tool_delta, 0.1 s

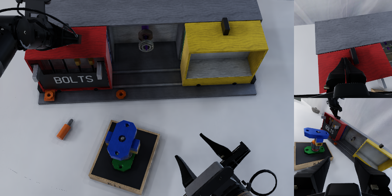R 96 613 218, -49 26 83, 72 -42 56, 61. L -217 577 486, 8 78 62, 99 1 -13, 0. Camera 755, 0 88 48, 100 0 0

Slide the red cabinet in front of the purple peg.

R500500500500500500501 L511524501500502499500
